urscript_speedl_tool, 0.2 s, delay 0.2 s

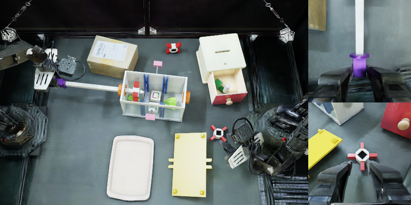R 258 1019 270, -48 66 58, 79 3 61, 29. L -343 957 464, 17 98 -2, -12 0 -99, 24. Camera 1066, 0 93 37, 100 0 0

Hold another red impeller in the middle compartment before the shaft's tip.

speedl(in_tool([-0.001, 0.003, -0.001, 0.00, 0.00, 0.00]), a=5) # right
rq_move(135) # right
speedl(in_tool([0.000, 0.000, 0.000, 0.00, 0.00, 0.00]), a=5) # left
rq_move(255) # left
